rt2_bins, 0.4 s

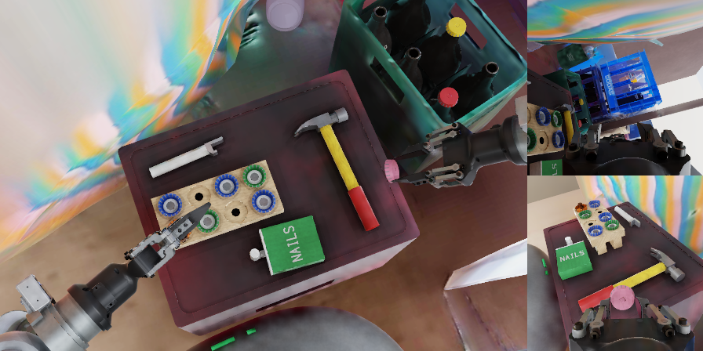R 329 -322 411, 24 74 -64, 92 -38 -10, 34. L 344 -13 541, 39 -91 -11, -21 -21 96, 51. Camera 136 -25 1389, 25 -10 -96, -36 -93 0

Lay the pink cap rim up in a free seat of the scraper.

0 141 204 173 194 83 142 255 128 127 128 128 128 128 122
